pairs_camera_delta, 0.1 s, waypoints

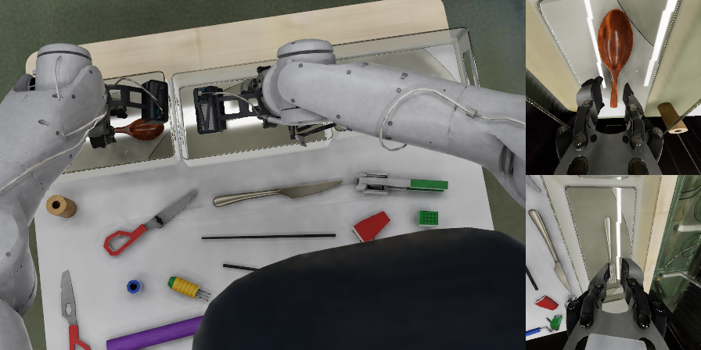R -10 -122 1041, -28 -2 96, -11 -99 -5, 18. L -269 -83 1112, 2 16 99, 6 99 -16, 33. Camera 1117, 0 -16 -99

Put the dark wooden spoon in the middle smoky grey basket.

R: position x=+0 y=+1 z=+1 rotation rx=-0.2 ry=-0.1 rz=+0.0 grip=-1 | L: position x=-3 y=+3 z=+11 rotation rx=-0.2 ry=-0.7 rz=+0.6 grip=-1
